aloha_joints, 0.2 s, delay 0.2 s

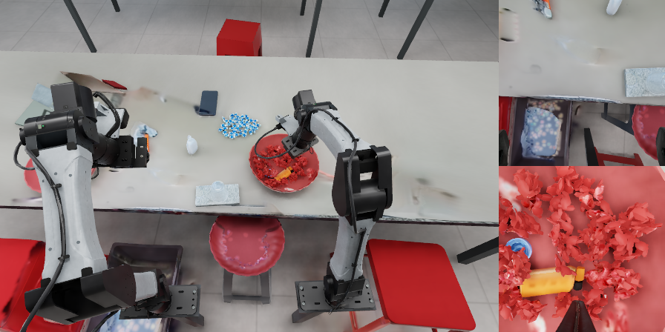R joints 8 113 94 -56 -5 -23, 428 -161 112, 23 13 -96, 53 -85 2, 0. L joints 14 78 98 -84 6 12, 275 288 313, 45 0 -89, 1 -100 1, 98. Camera -113 4 844, 56 -2 -83, -3 -100 0
[0.241, 1.353, 1.704, -1.465, 0.112, 0.203, 1.00, 0.143, 1.981, 1.632, -0.973, -0.094, -0.406, 0.00]

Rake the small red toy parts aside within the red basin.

[0.241, 1.353, 1.704, -1.465, 0.112, 0.203, 1.00, 0.139, 1.950, 1.595, -0.966, -0.125, -0.438, 0.00]
